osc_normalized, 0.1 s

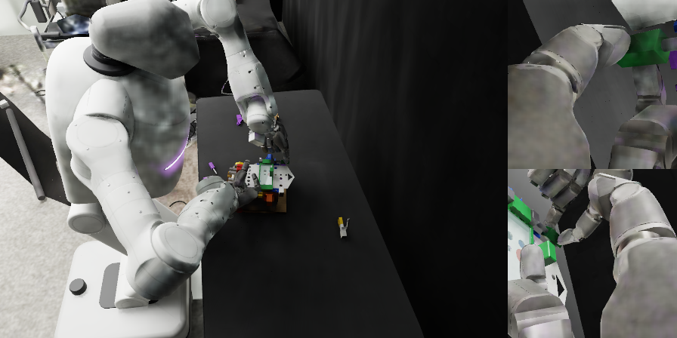R 336 -27 200, 19 98 -1, -29 7 95, 48, tips -51 -67 200, -49 -126 200, -24 -78 97, -5 -82 91, 16 -87 80. L 480 66 128, 22 -62 -75, 5 78 -62, 10, tips -41 85 192, -41 103 192, -25 77 99, -5 79 94, 14 83 85. Camera 259 -829 1058, 8 68 -73, 99 -12 0

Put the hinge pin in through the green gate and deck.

[0.000, 0.000, 0.000, 0.000, 0.000, 0.000, -0.06, 0.000, 0.000, 0.000, 0.000, 0.000, 0.000, 0.000, 0.000, 0.000, 0.000, 0.000, 0.000, 0.000, 0.000, 0.000, -0.003, -0.003, 0.000, 0.000, 0.000, 0.000, 1.00, 0.000, 0.000, 0.000, 0.000, 0.000, 0.000, 0.000, 0.000, 0.000, 0.000, 0.000, 0.000, 0.000, 0.000, 0.000]
